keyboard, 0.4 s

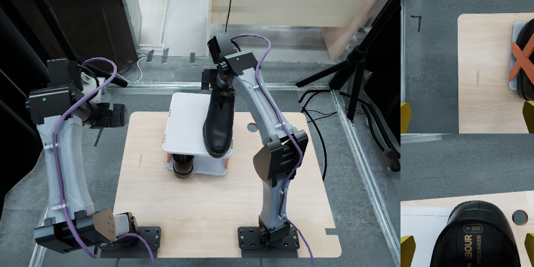R 84 629 566, 1 85 52, 100 3 -6, 92. L -272 571 392, 0 88 48, 100 -1 0, 93. Camera 892, 1 86 51, 100 -1 0

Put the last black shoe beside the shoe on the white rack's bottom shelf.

R> f18 w5 k3
